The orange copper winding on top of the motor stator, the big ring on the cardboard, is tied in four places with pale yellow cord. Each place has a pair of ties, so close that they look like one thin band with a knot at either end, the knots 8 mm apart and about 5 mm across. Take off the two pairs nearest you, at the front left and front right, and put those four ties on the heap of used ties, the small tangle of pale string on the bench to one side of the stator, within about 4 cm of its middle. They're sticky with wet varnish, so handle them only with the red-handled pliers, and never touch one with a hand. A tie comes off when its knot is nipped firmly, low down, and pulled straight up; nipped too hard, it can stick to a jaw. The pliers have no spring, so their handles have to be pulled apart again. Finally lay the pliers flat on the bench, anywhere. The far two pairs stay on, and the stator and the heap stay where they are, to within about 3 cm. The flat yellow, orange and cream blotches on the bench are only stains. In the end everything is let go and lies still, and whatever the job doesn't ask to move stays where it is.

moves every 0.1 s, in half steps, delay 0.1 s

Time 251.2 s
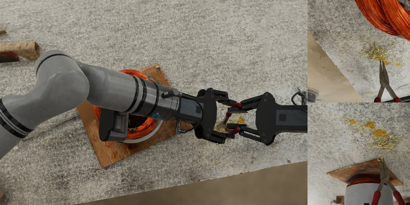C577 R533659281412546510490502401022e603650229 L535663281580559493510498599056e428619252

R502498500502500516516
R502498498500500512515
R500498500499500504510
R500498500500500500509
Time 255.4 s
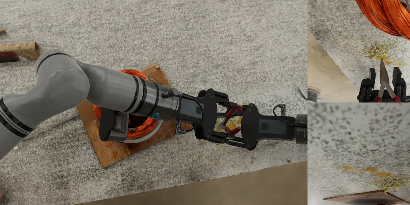C577 R531679281409541512487500401034e596658222 L535663281581559492511498599051e429620252

hold
hold
R498500498500500500466
R498500498500500500466
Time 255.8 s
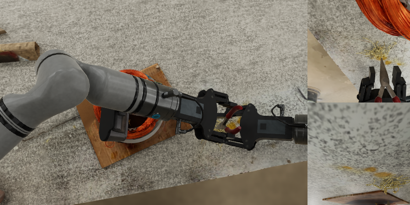C577 R531679281409541511487500401028e596658222 L535663281581559492511498599051e429620252

R498502498500500500479
R498502498500500500487
R500500498500500500487
R500500500500500500487
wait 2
L500500500500500500516
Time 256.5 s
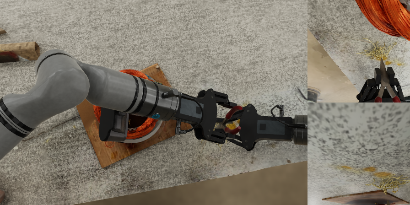C577 R531679281409541512487500401014e596659222 L535663281581559492511498599051e429620252

L500500500500500500516
L500500500500500500513
hold
hold
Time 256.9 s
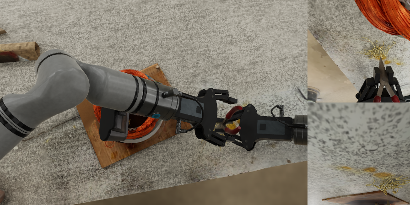C577 R531679281409541512487500401014e596659222 L535663281581558492511498599065e429620252

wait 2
L504494499
L506488499500500502500
L512478500499502504500
L514472500
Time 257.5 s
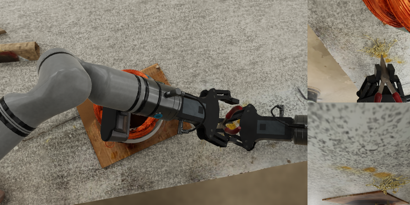C577 R531679281409541512487500401014e596659222 L536662281580559492511499599065e430618253

L514472498498502502500
L510480499
L506490501
L502496498
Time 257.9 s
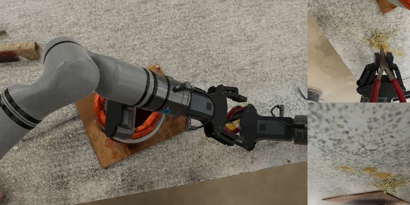C577 R531679281409541512487500401014e596659222 L538657281579560490512500599065e433615254

hold
hold
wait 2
L500500500500500500465
L500500500500500500465
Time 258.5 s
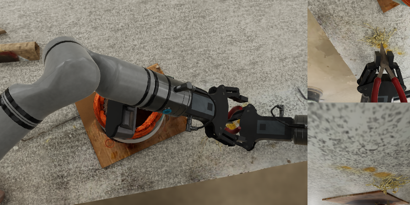C577 R531679281409541512487500401014e596659222 L539657281579560490512501599060e433615254

L500500500500500500477
L500500500500500500481
L500500500500500500481
L500500500500500500481
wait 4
R500500500500500500514
R500500500500500500510
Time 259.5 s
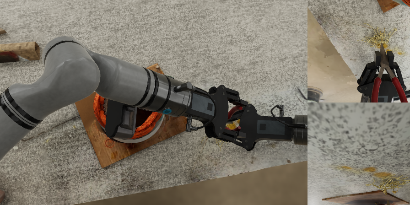C577 R531679281409541512487500401015e596659222 L539657281579560490512501599051e433615254

R500500500500500500508
hold
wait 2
R512496498
R527490496
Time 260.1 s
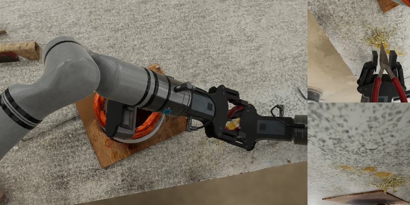C577 R531679281409540511488500401024e596658222 L538657281579560490512500599051e433615254

R541484496
R545482496
R529488498
R510496499
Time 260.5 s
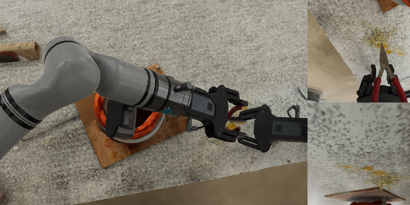C577 R538676280409540511488500401024e600656222 L538657281579560490512500599051e433615254

hold
hold
R504486499498500498484
R508472499498500498484
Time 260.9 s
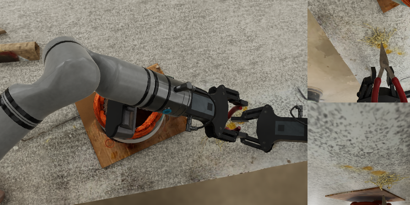C577 R538675280409541511487499401021e601655222 L538657281579560490512501599051e433615254

R510450501503498496490
R510438501501500492500
R504430503502500488500
R498432502502498486500
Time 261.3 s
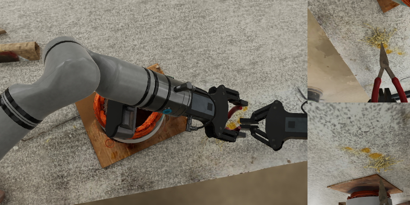C577 R540665280411544511487498401005e604651225 L538657281579560490512501599051e433615254

R479454503502498488500
R467476507502498488500
R471496506501498492500
R481502505
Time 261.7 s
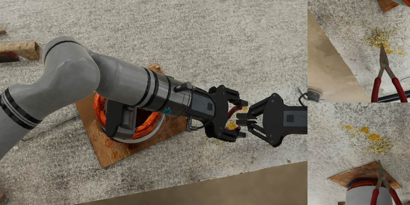C577 R536657280415551510488500401005e605647230 L539657281579560490512501599051e433615254

R490506501
R494502499
hold
hold
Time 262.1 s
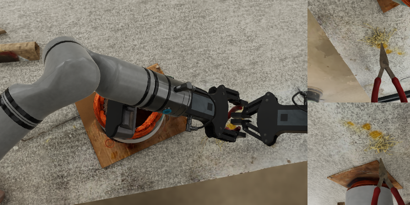C577 R534657281415552510488500401005e605647231 L539657281579560490512501599050e433615254

hold
R500500502500500500515
R500500502500500500515
R500500500500500500510
R500500500500500500506
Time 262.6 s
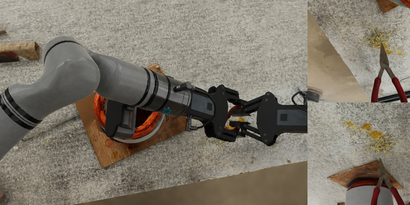C577 R534658281415552510488500401013e605647231 L538657281579560490512500599051e433615254

R500500500500500500506
R500500500500500500506
R500500500500500500506
R500500500500500500506
R500500500500500500506
R500500500500500500506
R500500500500500500526 L500500500500500500514
R500500500500500500526
R500500500500500500522 L502498500500500500496
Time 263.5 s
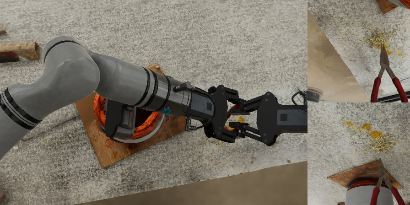C577 R534657281415552510488500401024e605647231 L538658281579561490512501599059e433615254

R500502500500500500509 L502496500500500500488
R500502500500500500507 L502496500500500498487
R500502500500500500507 L502498500500500498488
R500502500500500500507
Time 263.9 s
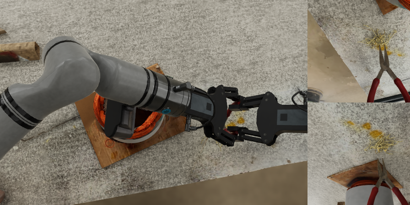C577 R534657281415552510488500401032e605647231 L538658281579561490512501599066e433615254

R500502500498500500507
R500502500498500500507
R500502500500500500507
R500500500500502500507
R500500500500502500507
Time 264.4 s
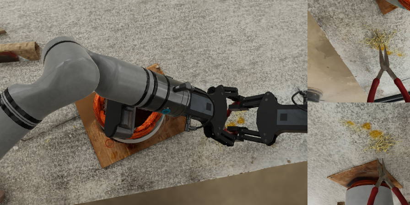C577 R534657281415552510488500401032e605647231 L538658281579561490512500599065e433615254

R500500500500500500507
R500500502500500500507
R500500502500500500507
R500500500500500500507
R500500500500500500507
R498484502500500500507 L500482502
R498468502500500500507 L498466502
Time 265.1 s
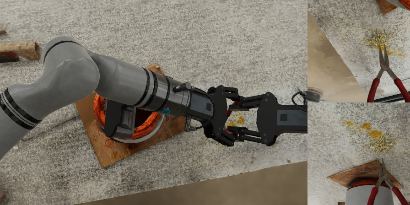C577 R534657281415552510488500401032e605646232 L538657281579560490512501599065e433614254

R483436506498498500507 L485434506
R471414508498498498507 L471410508498498498490
R446410512501494496507 L447406515499496496490
R429418516499492494507 L431414518497494493490
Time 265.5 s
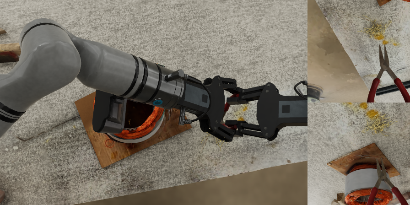C577 R529644282415552509488497401032e604639239 L534644282580560490511502599065e430608254

R412436520497492492507 L414434522495492493490
R404450520497490492507 L404448522493492493490
R396468521495490493507 L398464523491490491490
R392478523495490491507 L394476523491490491490
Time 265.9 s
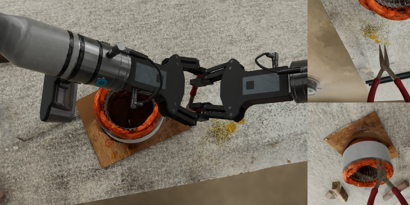C577 R512632286418557502493494400032e595626254 L516632286583555492506505600065e422604250

R392494521493490491507 L394492523491490493490
R394504521495490493507 L396500521493492493490
R411516515495492493507 L415514518493494493490
R430524510495494495507 L432522510493494495490
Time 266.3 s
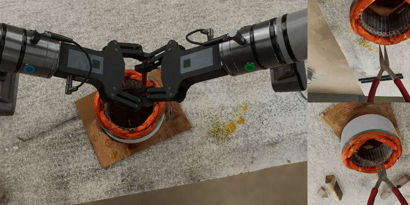C577 R491631291421561495499490400032e580617263 L495631291586550495501509600065e414605246

R459524504496496497507 L461522504496496497490
R478522501498498498507 L482520501
R492512499500498500507 L494510499
R496506497500500500507 L498504498
